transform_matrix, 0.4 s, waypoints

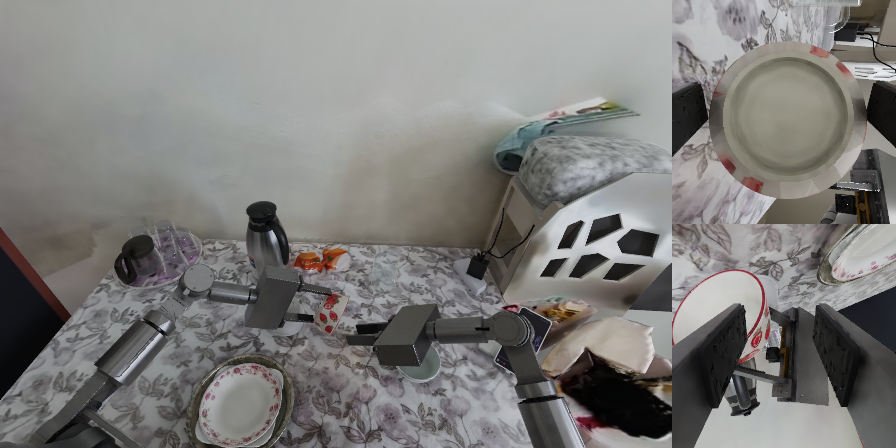R 486 -49 151, 31 79 -52, -80 51 31, 38. L 599 45 112, 21 -87 -45, 18 -42 89, 93. Base. Camera 56 1 798, 79 0 -61, 0 -100 0
right matrix: -0.513 -0.801 0.309 0.486 -0.325 0.515 0.793 -0.049 -0.794 0.306 -0.525 0.151; gripper: 0.038
left matrix: 0.962 0.178 0.206 0.599 0.263 -0.415 -0.871 0.045 -0.069 0.892 -0.446 0.112; gripper: 0.093
base: 0.000 0.000 0.000

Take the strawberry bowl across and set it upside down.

right matrix: -0.470 -0.842 0.265 0.478 -0.499 0.500 0.708 -0.068 -0.728 0.200 -0.655 0.149
left matrix: 0.976 0.054 0.209 0.611 0.201 -0.578 -0.791 0.043 0.078 0.814 -0.575 0.109; gripper: 0.078
